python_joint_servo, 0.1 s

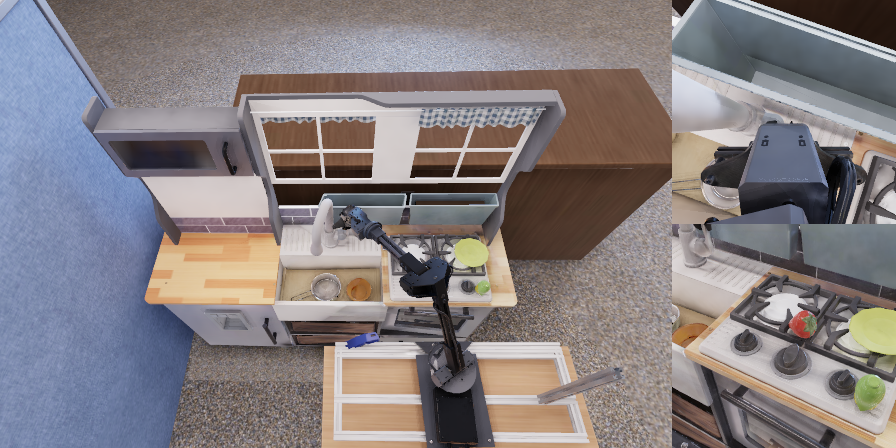R joints 35 31 -16 -8 49 18, 398 268 90, 39 15 -91, 36 -93 0, 13. Camera -212 242 1057, 53 5 -84, 4 -100 -3
arm.servo_j([0.610, 0.548, -0.274, -0.144, 0.859, 0.313])
arm.gripper.move(0.013)

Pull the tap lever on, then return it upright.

arm.servo_j([0.673, 0.455, -0.044, -0.413, 0.612, 0.561])
arm.gripper.move(0.000)
